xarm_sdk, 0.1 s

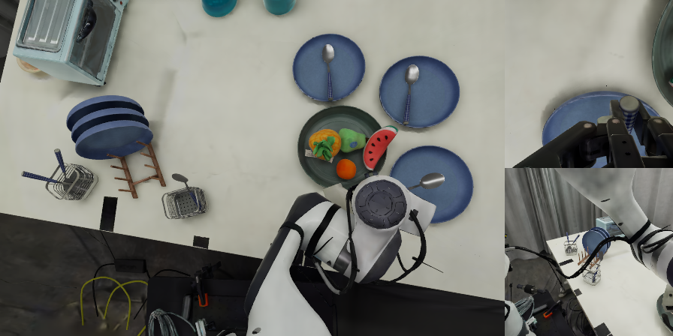R 437 -404 138, 4 -25 -97, 95 30 -4, 15. Camera 421 -205 926, 13 15 -98, -2 -99 -15
arm.set_servo_cartesian([437.1, -403.6, 138.5, -177.8, 14.6, 107.9])
arm.set_gripper_position(143)

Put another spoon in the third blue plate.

arm.set_servo_cartesian([453.5, -449.2, 127.0, -179.4, 17.3, 105.7])
arm.set_gripper_position(1)
